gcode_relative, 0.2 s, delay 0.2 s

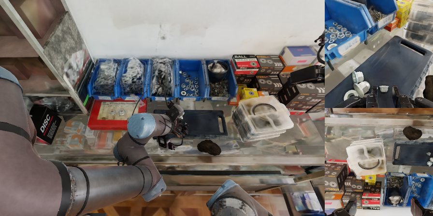R 372 -366 433, 49 -1 -87, -1 100 -2, 87. L 425 -81 88, 40 -52 -75, -79 -61 0, 28. Camera 79 3 765, 54 1 -84, 1 -100 -1

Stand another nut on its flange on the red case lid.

T1 G91 G1 X0.0 Y0.0 Z0.0 A0.0 B0.0 C0.0 S87.5
T2 G91 G1 X3.7 Y-5.1 Z-7.2 A0.0 B0.0 C0.0 S27.8
